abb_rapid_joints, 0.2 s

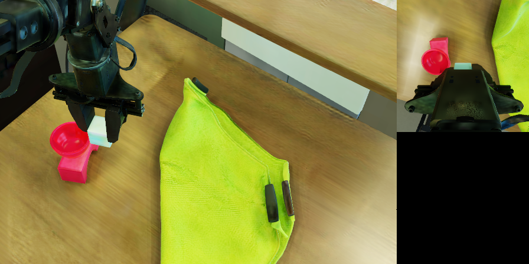R joints 23 19 9 0 63 0, 316 134 101, -1 0 -100, 39 -92 0, 23. Camera 99 -166 555, 47 37 -80, 61 -79 0
MoveAbsJ [23.3,19.1,9.4,-0.2,62.5,0.5], vmax, fine, tool0;
g_MoveTo 22.7;

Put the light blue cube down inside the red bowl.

MoveAbsJ [29.5,20.5,8.1,0.1,61.6,3.0], vmax, fine, tool0;
g_MoveTo 12.0;
